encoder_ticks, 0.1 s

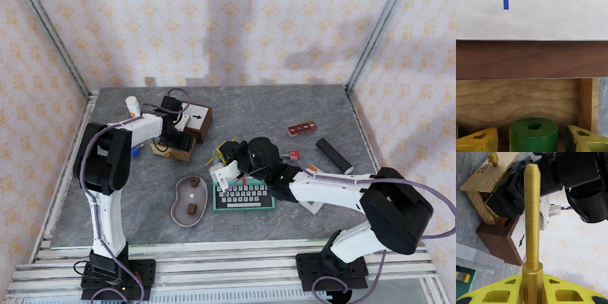R joints 45 83 39 24 0 -90, 303 6 184, 65 68 -34, 24 24 94, 9. L joints -15 118 80 -30 5 -2, 436 149 35, 32 -19 -93, -30 -95 9, 39. Camera -161 14 866, 56 -3 -83, -4 -100 1
2562,2991,2494,2324,2046,1021,9,1880,3390,2962,1703,2106,2026,39

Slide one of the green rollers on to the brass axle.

2562,2991,2494,2323,2046,1021,0,1877,3390,2962,1686,2108,2024,39
